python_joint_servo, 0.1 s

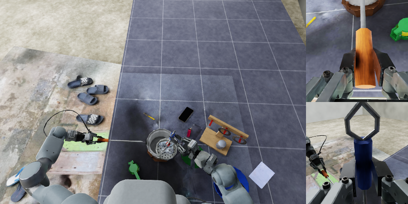R joints -102 40 53 140 50 -15 -26, 362 -102 566, 64 76 -14, 77 -64 -1, 20. L joints 19 -31 44 -46 -46 -42 76, 428 355 225, 7 -82 -57, -99 0 -12, 22. Camera 73 -28 1434, 49 3 -87, 4 -100 -1
right.servo_j([-1.777, 0.703, 0.919, 2.438, 0.876, -0.257, -0.452])
right.gripper.move(0.020)
left.servo_j([0.324, -0.534, 0.762, -0.804, -0.796, -0.727, 1.330])
left.gripper.move(0.022)

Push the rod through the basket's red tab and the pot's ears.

right.servo_j([-1.559, 0.670, 0.646, 2.414, 0.828, -0.299, -0.245])
right.gripper.move(0.000)
left.gripper.move(0.000)
